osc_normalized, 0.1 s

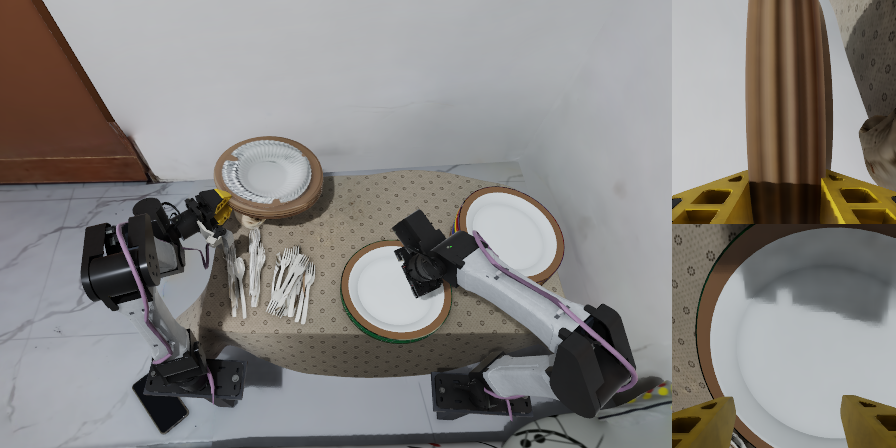R 233 -149 123, 33 8 -94, -82 -46 -33, 54. L 381 288 138, 69 -72 -8, -7 4 -100, 29. Camera -159 19 965, 51 1 -86, 5 -100 2

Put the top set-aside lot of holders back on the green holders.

[0.001, -0.050, 0.010, 0.008, -0.009, -0.039, -0.17, 0.000, 0.000, 0.000, 0.000, 0.000, 0.000, 1.00]
